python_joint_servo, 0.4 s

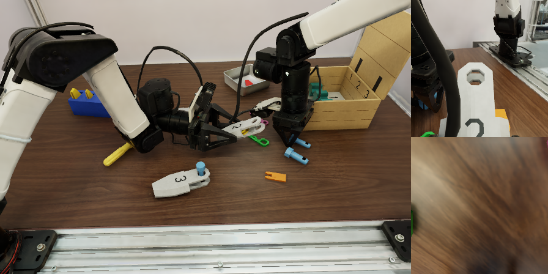R joints 38 117 80 -61 2 -17, 271 -199 14, -9 -12 -99, 81 -58 0, 38. L joints -46 137 60 79 63 -2, 229 -45 79, -31 -95 1, -95 31 1, 49. Camera -215 10 454, 75 1 -66, -1 -100 -3
right.servo_j([0.663, 2.040, 1.390, -1.062, 0.029, -0.295])
right.gripper.move(0.038)
left.servo_j([-0.794, 2.390, 1.039, 1.378, 1.092, -0.028])
left.gripper.move(0.049)

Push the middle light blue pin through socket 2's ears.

right.servo_j([0.663, 2.040, 1.390, -1.061, 0.029, -0.297])
right.gripper.move(0.000)
left.gripper.move(0.005)
